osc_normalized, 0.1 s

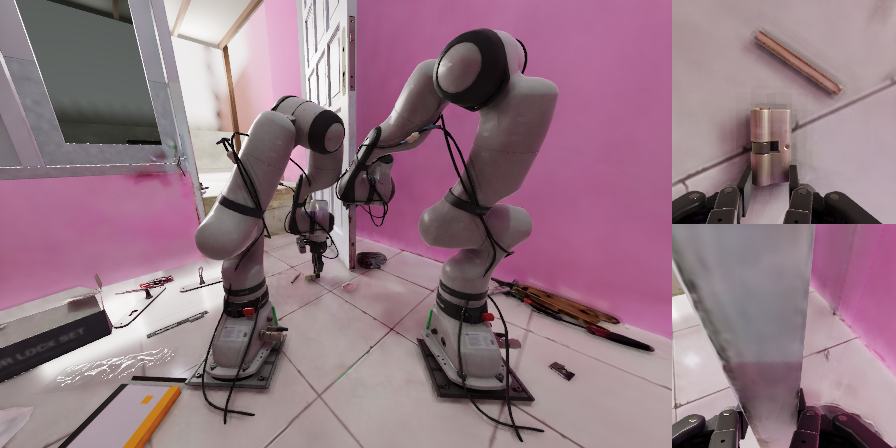R 463 -5 324, 73 30 -62, 37 -93 -1, 39. L 378 158 20, -2 8 -100, 93 36 1, 33. Camera -532 -1 537, 96 7 -28, 6 -100 -2

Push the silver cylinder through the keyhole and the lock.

[0.000, 0.000, 0.000, 0.000, 0.000, 0.000, 0.99, 0.011, 0.026, 0.122, 0.013, 0.003, -0.026, 1.00]
